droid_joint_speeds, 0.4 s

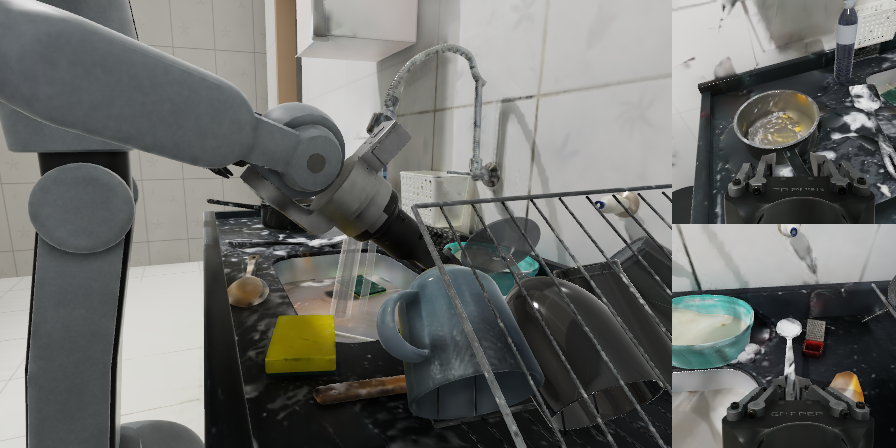R joints -95 32 34 104 67 -19 21, 461 -502 52, 76 -17 -63, -21 -98 0, 13. L joints 133 -67 -69 -137 -23 24 29, 297 303 157, 76 -28 -59, -41 -91 -9, 42. Camera 105 -843 245, 41 89 -20, 91 -42 0

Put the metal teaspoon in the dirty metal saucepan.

[-0.56, -0.08, 0.38, 0.34, -0.08, 0.02, -0.06, 1.00, 0.02, 0.22, 0.19, -0.06, 0.16, -0.09, -0.04, 0.61]
